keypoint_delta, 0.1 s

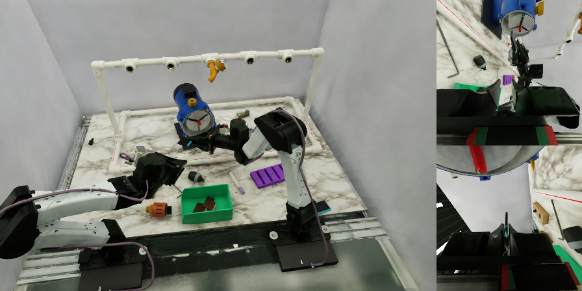R -100 720 771, -96 2 28, -5 97 -25, 6. L -129 707 634, 25 32 91, 38 -90 21, 26. Camera 886, 0 70 72, 100 0 0

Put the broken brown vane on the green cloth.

R500496501499504496499492499 L490491516498478504521493499
